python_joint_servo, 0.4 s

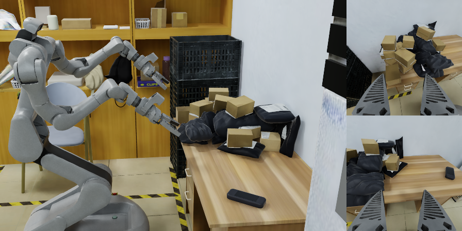R joints -65 20 -20 -113 4 -66 -37, 498 -44 169, 80 -8 -59, -10 -100 0, 119. L joints 56 51 -15 -103 -22 73 -39, 494 458 261, 72 -17 -67, -23 -97 0, 119. Base. Camera 259 -1784 883, 12 93 -34, 99 -12 0
right.servo_j([-1.138, 0.354, -0.350, -1.966, 0.076, -1.145, -0.640])
right.gripper.move(0.119)
left.servo_j([0.970, 0.883, -0.269, -1.795, -0.379, 1.282, -0.687])
left.gripper.move(0.119)
base.move(0.000, 0.000, 0.000)

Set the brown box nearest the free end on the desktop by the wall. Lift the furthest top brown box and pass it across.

base.move(0.020, 0.001, 0.003)
